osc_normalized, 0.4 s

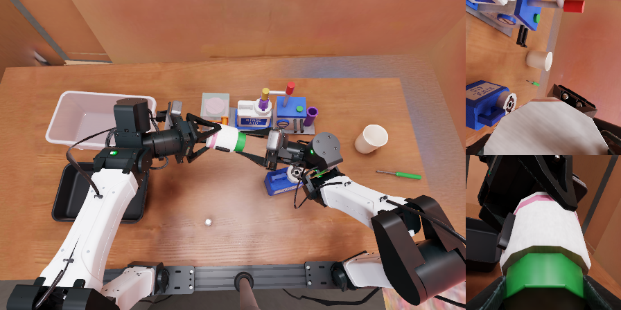R 314 12 231, 25 97 4, 92 -25 29, 46. L 328 84 249, 31 -88 -37, 19 -32 93, 60. Camera 68 36 801, 35 0 -94, -3 -100 -1

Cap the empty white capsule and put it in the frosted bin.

[-0.001, 0.000, 0.003, 0.000, 0.000, 0.000, 1.00, -0.002, -0.001, 0.001, 0.000, 0.000, 0.000, 0.59]
